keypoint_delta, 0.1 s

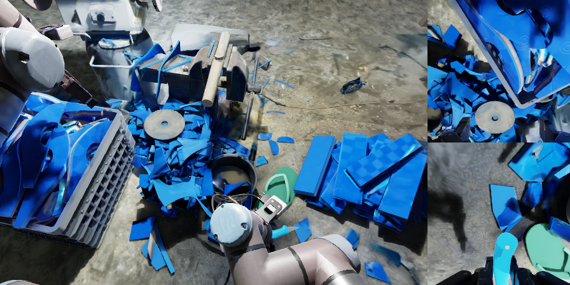R 164 709 148, 43 89 12, -25 -1 97, 24. L -330 432 431, 18 97 19, -73 0 68, 87. Camera 857, 0 83 56, 100 -1 0

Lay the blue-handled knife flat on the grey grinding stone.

R454451551479501567476501514 L500500500497500503504500497
